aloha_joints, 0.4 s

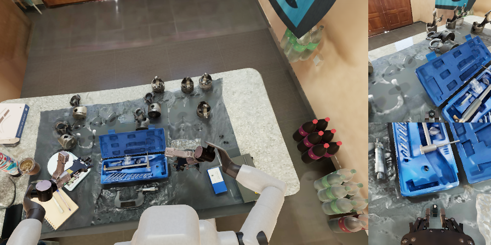R joints 49 39 -72 -95 31 42 33, 403 -14 45, 12 56 -82, 98 -21 0, 20. L joints -16 83 48 -77 -68 -6 -36, 456 444 102, 68 -48 -55, -57 -82 1, 11. Camera 43 -41 1264, 45 -3 -89, -10 -99 -2
[-0.286, 1.456, 0.845, -1.347, -1.191, -0.103, -0.627, 0.15, 0.851, 0.672, -1.258, -1.656, 0.540, 0.735, 0.582, 0.29]

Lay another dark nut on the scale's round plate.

[-0.246, 1.467, 0.864, -1.257, -1.301, -0.105, -0.548, 0.06, 0.851, 0.672, -1.256, -1.656, 0.541, 0.736, 0.582, 0.31]
